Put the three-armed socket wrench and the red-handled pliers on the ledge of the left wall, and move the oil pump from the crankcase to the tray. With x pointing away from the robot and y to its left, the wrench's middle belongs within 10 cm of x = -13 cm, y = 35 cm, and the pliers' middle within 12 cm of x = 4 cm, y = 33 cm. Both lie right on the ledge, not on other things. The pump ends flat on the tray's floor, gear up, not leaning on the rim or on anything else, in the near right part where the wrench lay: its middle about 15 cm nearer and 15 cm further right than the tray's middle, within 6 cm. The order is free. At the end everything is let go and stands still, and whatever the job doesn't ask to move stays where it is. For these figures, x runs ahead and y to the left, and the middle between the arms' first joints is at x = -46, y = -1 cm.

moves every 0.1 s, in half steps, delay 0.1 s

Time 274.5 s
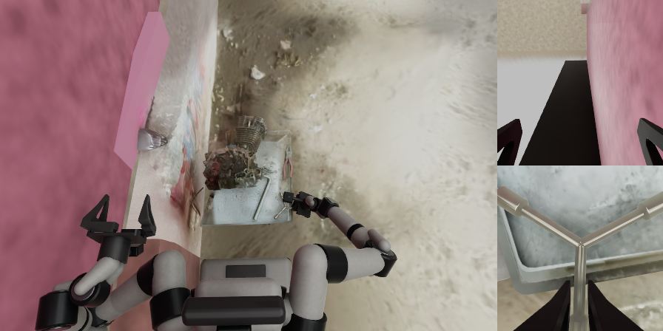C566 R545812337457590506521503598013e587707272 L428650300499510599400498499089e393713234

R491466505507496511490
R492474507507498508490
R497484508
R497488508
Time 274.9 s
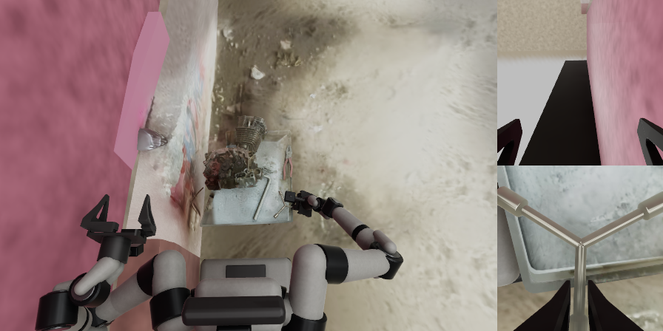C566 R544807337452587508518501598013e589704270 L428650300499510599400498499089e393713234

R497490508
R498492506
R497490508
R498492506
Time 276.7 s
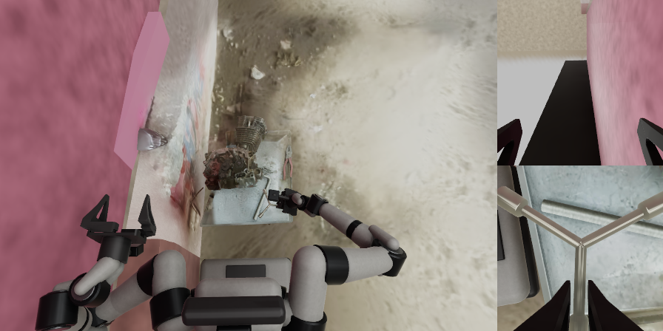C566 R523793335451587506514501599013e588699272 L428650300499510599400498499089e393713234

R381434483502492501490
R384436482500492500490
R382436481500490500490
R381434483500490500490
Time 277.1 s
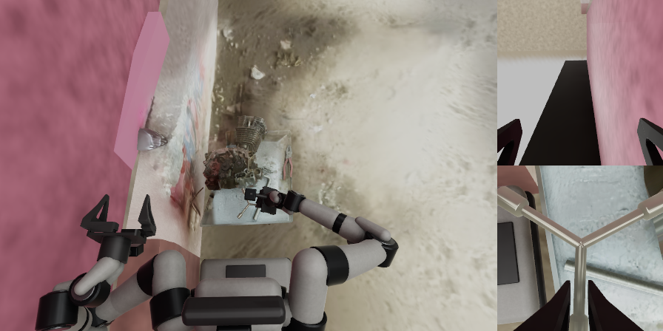C566 R501780332451587504509500600013e584699279 L428650300499510599400498499089e393713234

R381434480499490502490
R379434479499490502490
R378436477500492500490
R373438476500490500490
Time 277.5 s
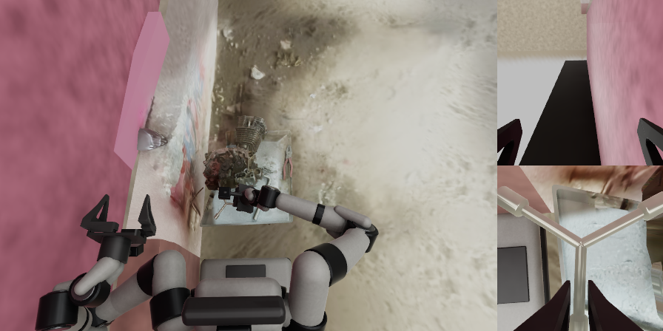C566 R478767329451587501504501600013e572703289 L428650300499510599400498499089e393713234

R371444477500490503490
R371454480500490500490
R370470481498492499490
R364472479500492500490
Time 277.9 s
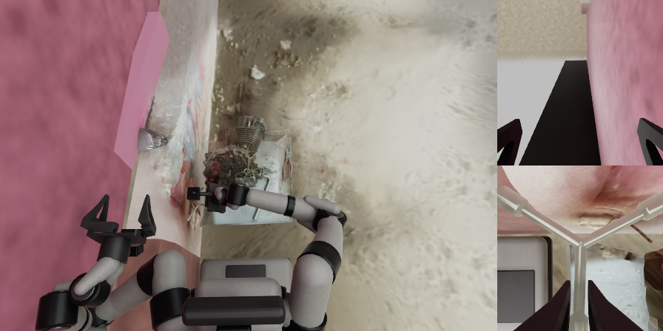C566 R453757325451587498498501600013e553707299 L428650300499510599400498499089e393713234

R362480478502492501490
R362488481500492500490
R370494487501494498490
R376496483500494500490
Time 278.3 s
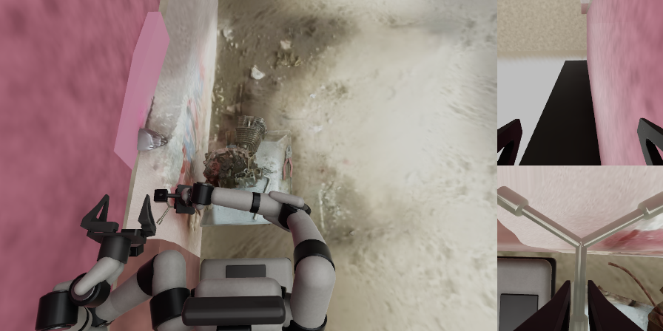C566 R427755323451587496495502600013e528707303 L428650300499510599400498499089e393713234

R392502481500492500490
R401504480500492503490
R437528486
R462546487
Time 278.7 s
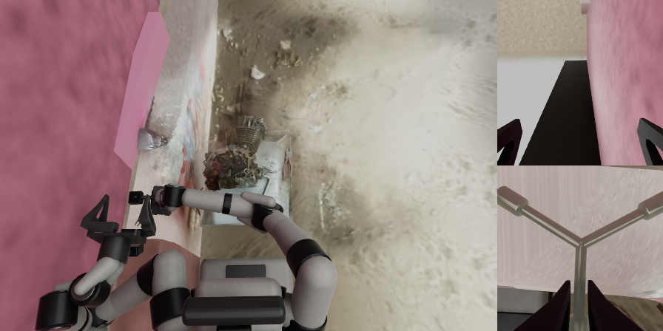C566 R407756321451587495492501600013e509704301 L428650300499510599400498499089e393713234

R485550490
R495542496
R494524495
R489510491
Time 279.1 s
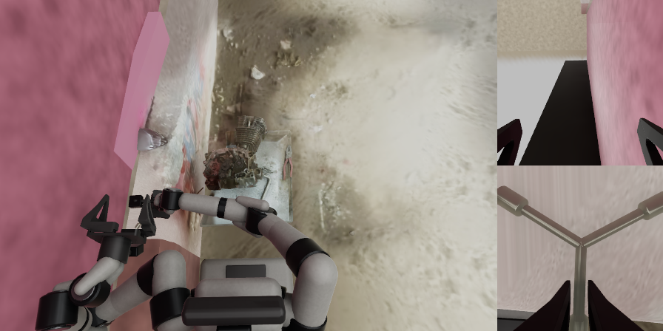C566 R405765321452588494492502600013e505705299 L428650300499510599400498499089e393713234

R494508495
R498504496
R497502495
R500504497
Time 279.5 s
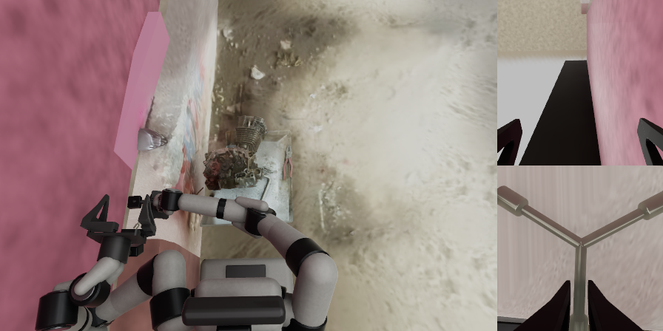C566 R404765320451587494491502600013e505706299 L428650300499510599400498499089e393713234

R500504497
R500504497
R500504497
R500502497
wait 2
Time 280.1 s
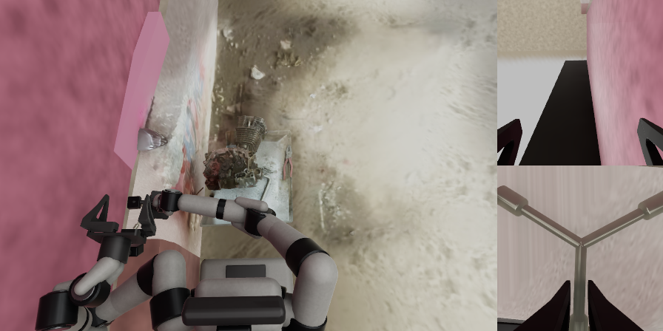C566 R403765320451587494491501600013e504706298 L428650300499510599400498499089e393713234

hold
R501502498500500500522
R500502500500500500522
R502502501500500500518
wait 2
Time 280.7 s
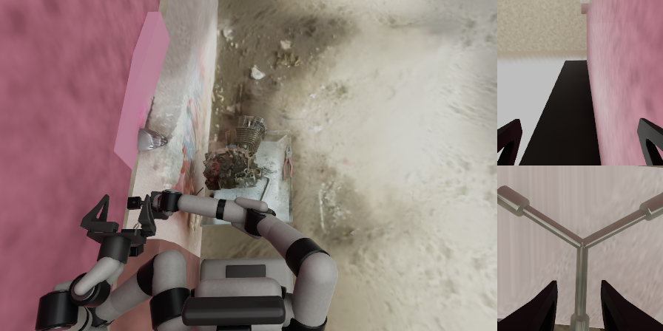C566 R403766320451587494491502600033e505706298 L428650300499510599400498499089e393713234

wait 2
R506488502
R512476501
R528454504498502499518
R547442512500508497518
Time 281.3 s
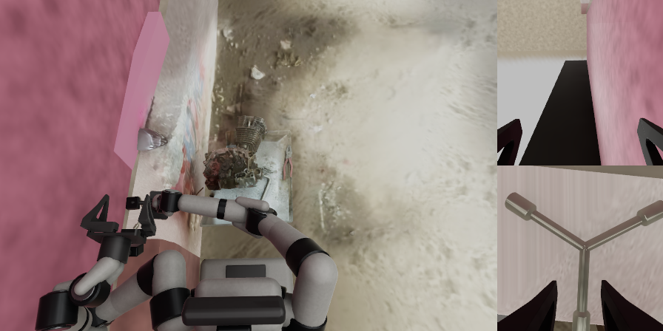C566 R403763320450587495490500599033e505706299 L428650300499510599400498499089e393713234

R578456536500522497510
R603478556500536497500
R624506572498546496500
R626520566497546498500
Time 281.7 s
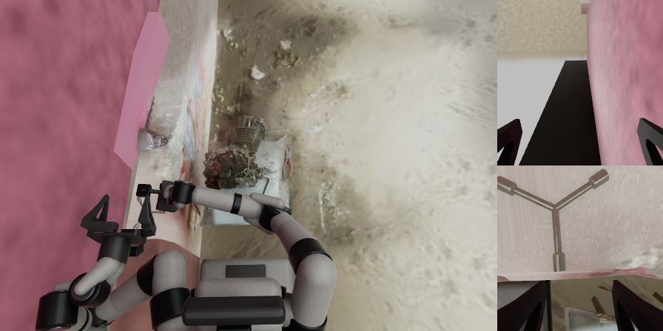C566 R418751328449586505507499600051e518710301 L428650300499510599400498499089e393713234

R623522564496546499500
R620516561496546499500
R617516559496546499500
R614514562498546499500
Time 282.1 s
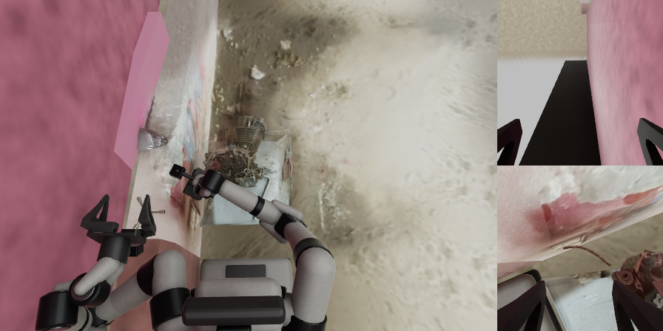C566 R440753342453586519537500593051e529722297 L428650300499510599400498499089e393713234

R614524565497544498500e536532477
R612528565497542498500
R602534565498540499500
R590540561497536500500
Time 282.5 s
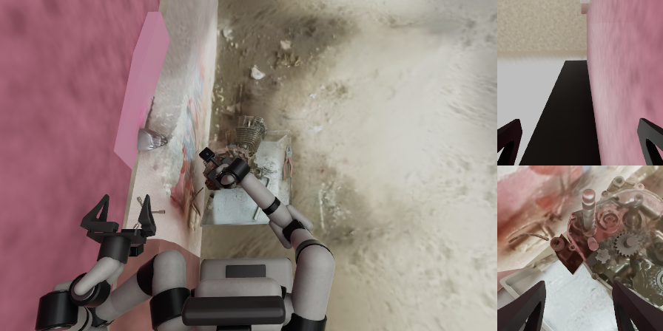C566 R466756359463586535568499573051e536729292 L428650300499510599400498499089e393713234

R572542557497530500500
R565542556498526499500
R548536543498518499500
R540530534500514500500e491508495
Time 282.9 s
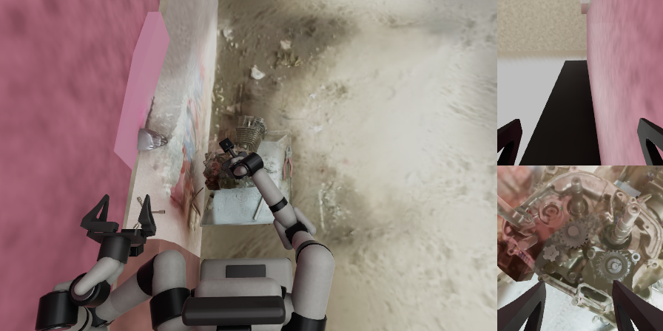C566 R478762370469586540580501560051e537731290 L428650300499510599400498499089e393713234

R525518523501510498500e489510494
R511516509497506500500
R492502501
R496500499
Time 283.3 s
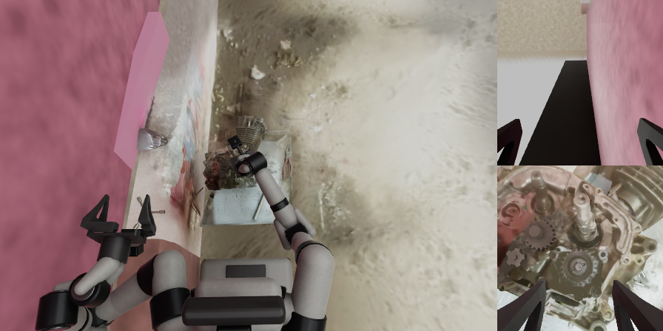C566 R486767375475587543585499552051e537732290 L428650300499510599400498499089e393713234

R496498499
R496498499
R496498499
R496498499
hold
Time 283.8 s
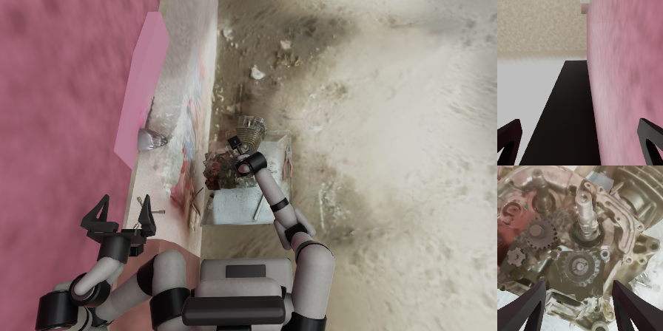C566 R486768375475587542585499552051e537732290 L428650300499510599400498499089e393713234

hold
R494510508502502501500
R490522515
R492534517
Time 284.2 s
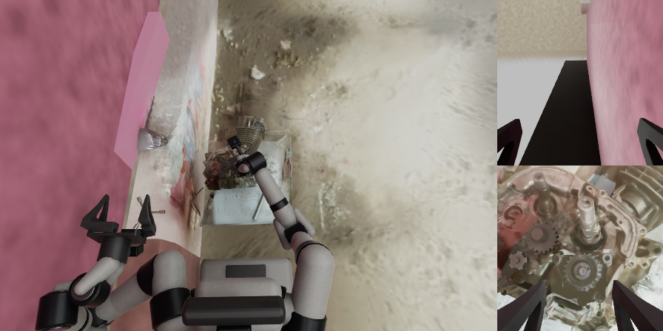C566 R485768376474587543585500552051e536732290 L428650300499510599400498499089e393713234

R496536518501502498500
R494528511
R498522503
R499516502e493510492
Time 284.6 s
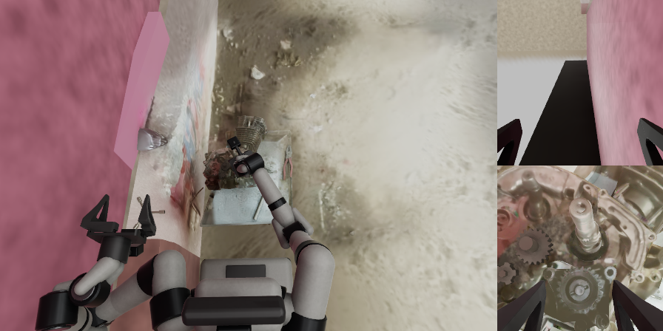C566 R484775379474586543586500551051e535731291 L428650300499510599400498499089e393713234

R500516500e492510491
R498512496499500502460
R502508497499502502460
R502504497500502500464
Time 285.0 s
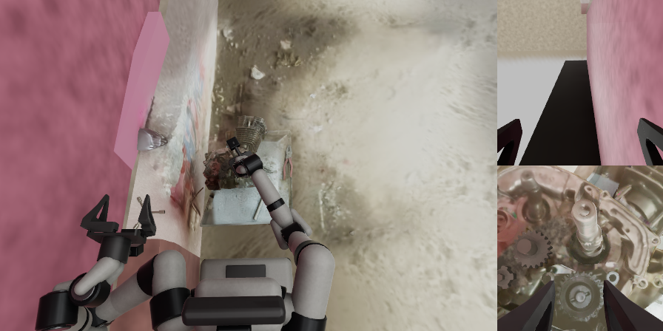C566 R483777379474586544586499551036e534732290 L428650300499510599400498499089e393713234

R501506496500500500466
R499508494499500502466
R502508497498500499466
R498502499
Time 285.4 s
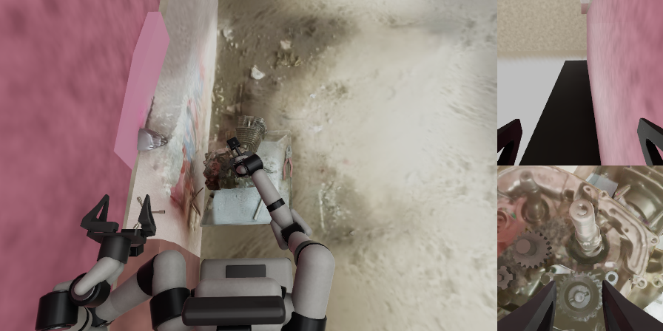C566 R484777379474586544586500551035e534732290 L428650300499510599400498499089e393713234

R496496502
R495490503
R492486507
R491484508
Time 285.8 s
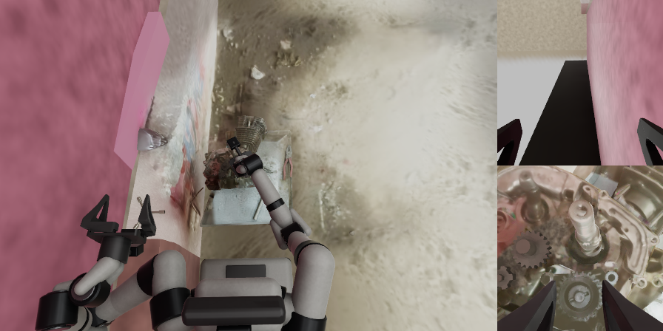C566 R484777379475586543586500551035e533732290 L428650300499510599400498499089e393713234

R490480510
R488472509
R488466509
R490466510
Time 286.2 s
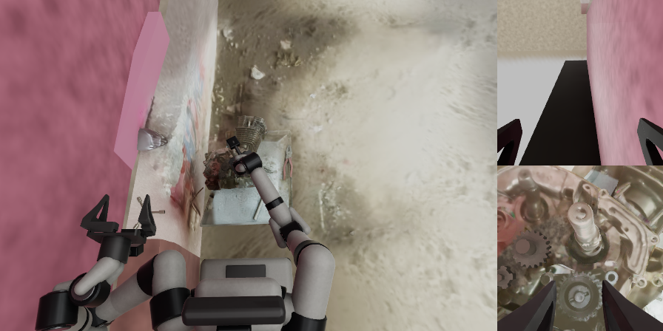C566 R484777380476587542586500550035e533731291 L428650300499510599400498499089e393713234

R489462511
R490464510
R489464511
R489466511
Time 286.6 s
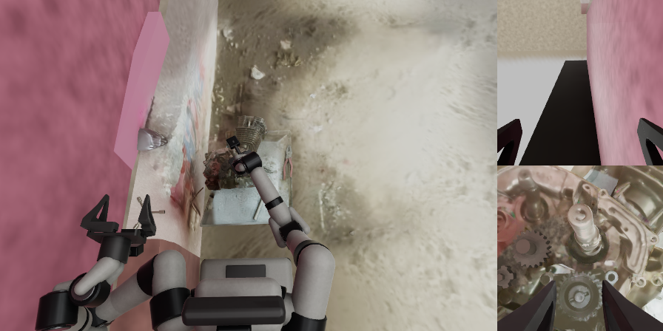C566 R484776380476588542586500550035e532731292 L428650300499510599400498499089e393713234

R489466511
R490470510505500504490
R495482506
R500492503
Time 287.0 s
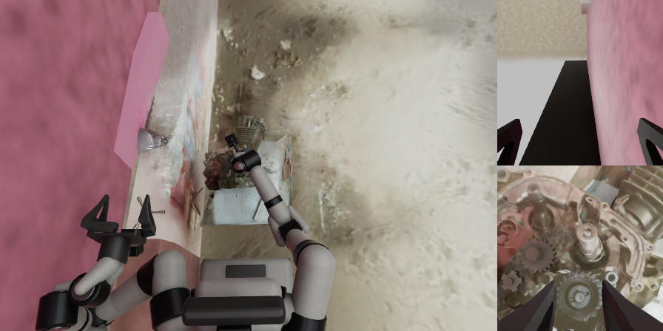C566 R482773381475587543586500551035e532730292 L428650300499510599400498499089e393713234

hold
hold
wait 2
R505488497
R509480492
